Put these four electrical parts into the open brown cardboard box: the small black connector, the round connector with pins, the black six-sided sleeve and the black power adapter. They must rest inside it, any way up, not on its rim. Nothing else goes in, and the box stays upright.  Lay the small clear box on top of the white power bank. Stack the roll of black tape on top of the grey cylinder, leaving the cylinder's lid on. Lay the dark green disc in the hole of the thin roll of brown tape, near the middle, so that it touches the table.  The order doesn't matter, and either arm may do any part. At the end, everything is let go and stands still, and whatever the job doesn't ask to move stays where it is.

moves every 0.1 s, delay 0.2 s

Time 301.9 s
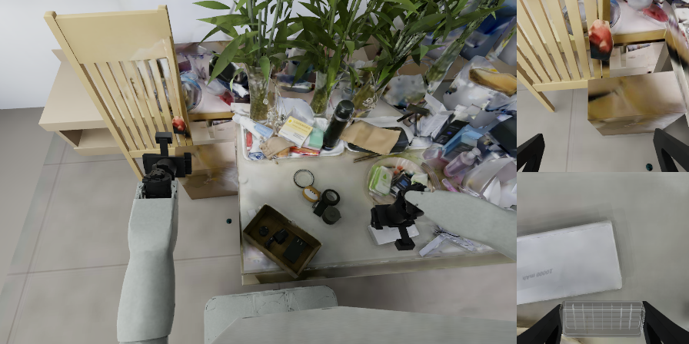C564 R608714303500600497400500492061e658596237 L428682355485562577599514508089e449652205 E494563

R493511498
R491507498499500502514
R497502499499500501514
R500499499500500500510
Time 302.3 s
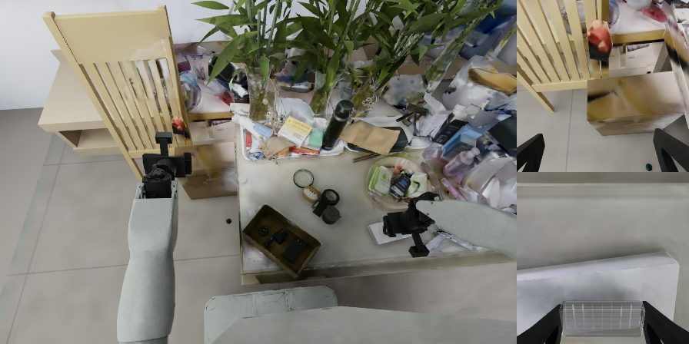C564 R612719301501600495400501491065e660594236 L428682355485562577599514508089e449652205 E494563

hold
hold
hold
hold
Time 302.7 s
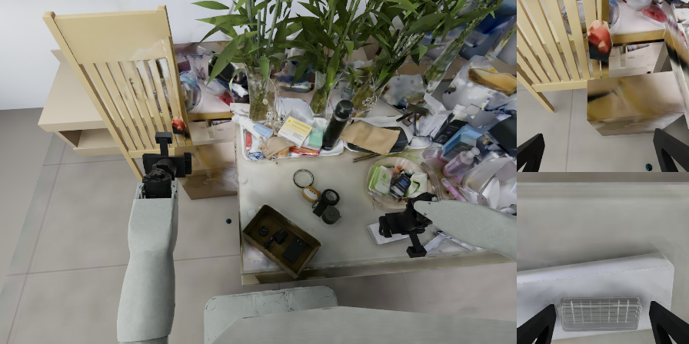C564 R611720301501600495400501491074e660594237 L428682355485562577599514508089e449652205 E494563

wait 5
R496485504500499501500
R492472507
R473471521498492506500
R458475539498485510500
R445480551499483512507
R439483550498483513507e477507553
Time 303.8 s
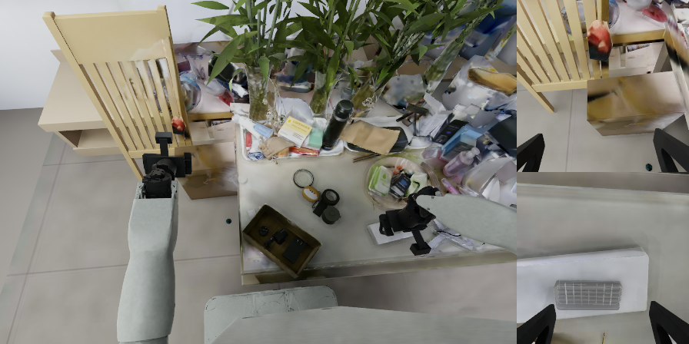C564 R602711308494599490403492477076e658594241 L428682355485562577599514508089e449652205 E494563

R439485547497484512508e476488570
R439483552497480513505e472475586
R435478564497477514505e463472596
R422473575497473517500e453472606
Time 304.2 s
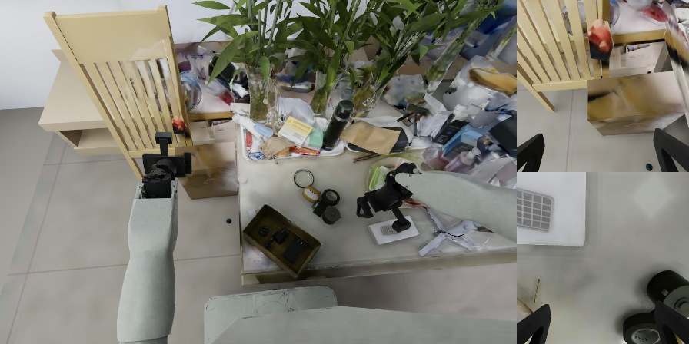C564 R590710315486598487407483467084e653598251 L427682355485562577599514508089e449652205 E494563

R420481572497474517500e448480601
R425490566497475515500e445486594
R437499555498479511500e449490582
R447504547498482508500e453494569
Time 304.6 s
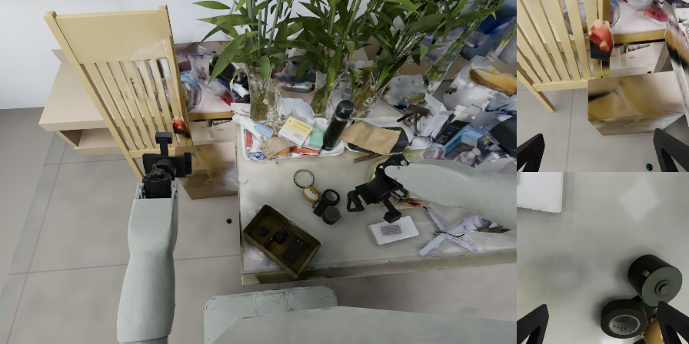C564 R579709322479596484413474459086e648597262 L428682355485562577599514508089e449652205 E494563

R457504540500486506500e460496555
R467504532501490504500e468499540
R479499523501494502500e480499524
R490496512
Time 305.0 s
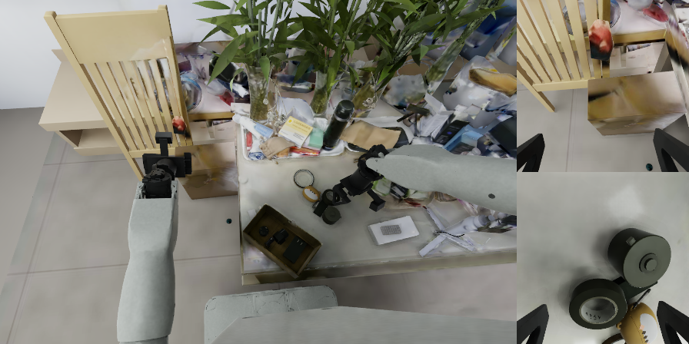C564 R567713332475594478422467447086e639597275 L428682355485562577599514508089e449652205 E494563

R498497503
hold
hold
hold
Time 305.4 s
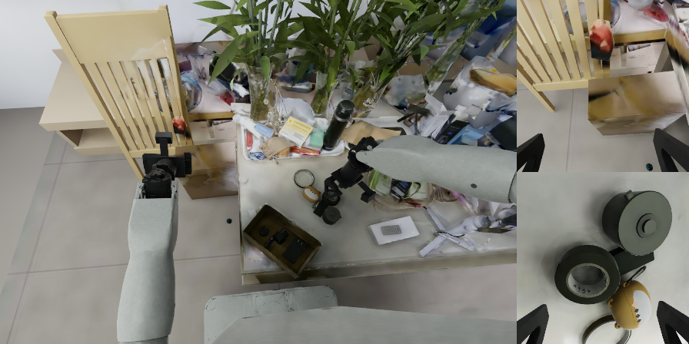C564 R566713334476595479422468446086e635598280 L428682355485562577599514508089e449652205 E494563

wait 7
R502506500500500495500
R505514500500499489500
R500520497499499492500
R489519495
R489514499
R494512499
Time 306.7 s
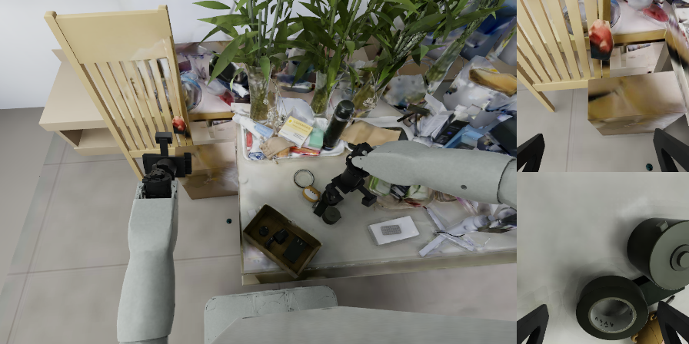C564 R567720332485596477420474446086e632599281 L428682355485562577599514508089e449652205 E494563

R496506499501500501494
R497502499500500501494e499504496
R499499500500500500488
R499499500500500500488
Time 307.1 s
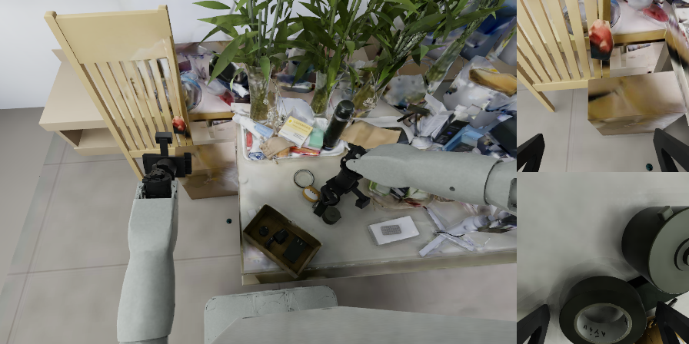C564 R566724332484596478420475445081e630602281 L428682355485562577599514508089e449652205 E494563

R498498500500500500488
R498497501500500500488
R499497501501500500488
R499498501500500500488
